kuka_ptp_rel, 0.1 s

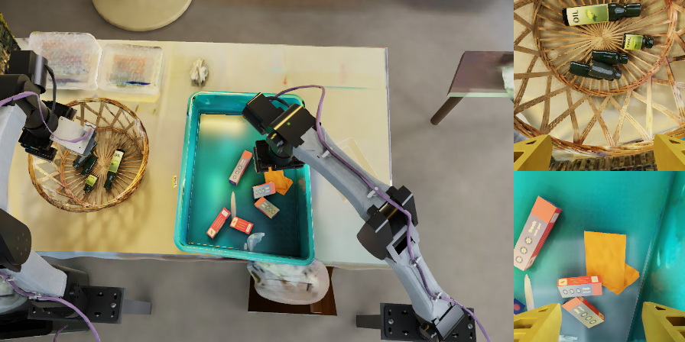R joints 47 141 137 -81 -1 35, 335 -39 102, 4 8 -100, 20 -98 -7, 50. L joints 4 103 96 -81 -2 111, 339 432 182, 5 4 -100, -96 28 -4, 63. Camera -7 -13 1116, 30 2 -95, 6 -100 0

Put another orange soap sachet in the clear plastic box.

R: PTP_REL {A1 0.02, A2 0.21, A3 -0.27, A4 0.43, A5 0.02, A6 0.02}
R: GRIP(51.2)
L: GRIP(63.4)
